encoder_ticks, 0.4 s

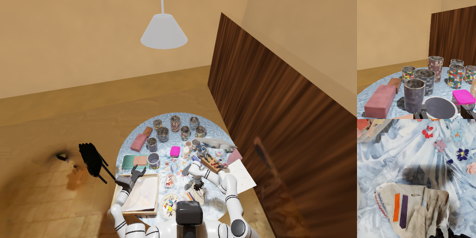R joints 67 106 -120 -67 -123 -105 198, 307 -133 100, -10 -18 -98, 62 -78 8, 9. L joints 9 -121 56 104 103 62 -120, 426 313 245, 92 -29 -28, -30 -95 2, 62. Camera -46 60 1306, 67 -3 -74, -3 -100 1
2806,3259,678,1290,654,859,4301,9,2151,668,2681,3227,3222,2751,688,62

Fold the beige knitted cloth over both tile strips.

2915,3362,678,1332,633,807,4473,0,2151,668,2681,3227,3222,2751,688,62
